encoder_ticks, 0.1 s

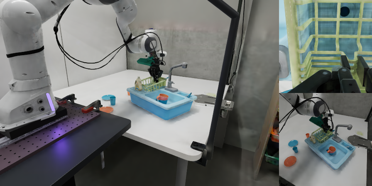R joints -19 53 7 -86 -14 147 19, 726 -173 136, 15 -7 -99, 38 93 -1, 16. Camera -314 -653 454, 81 48 -34, 51 -86 0
1827,2656,2131,1070,1885,3719,2269,16

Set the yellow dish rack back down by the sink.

1816,2708,2152,1184,1916,3576,2230,0
